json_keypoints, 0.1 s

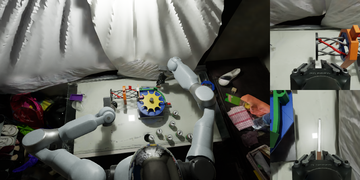R 664 -184 62, 5 30 -95, 99 -11 2, 19. L 496 183 151, 63 -1 -77, 0 -100 1, 17. Camera 14 46 1230, 46 -3 -89, -8 -100 0
{"right": {"points": [657.9, -220.0, 176.8, 644.5, -182.0, 62.1, 683.7, -186.3, 62.9]}, "left": {"points": [419.6, 183.8, 243.7, 495.6, 164.7, 151.0, 495.5, 201.4, 150.6]}}

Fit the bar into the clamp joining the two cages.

{"right": {"points": [663.2, -223.1, 175.0, 649.8, -184.5, 60.4, 689.0, -189.4, 61.0]}, "left": {"points": [419.8, 184.0, 243.6, 495.8, 165.1, 150.9, 495.7, 201.4, 150.5]}}
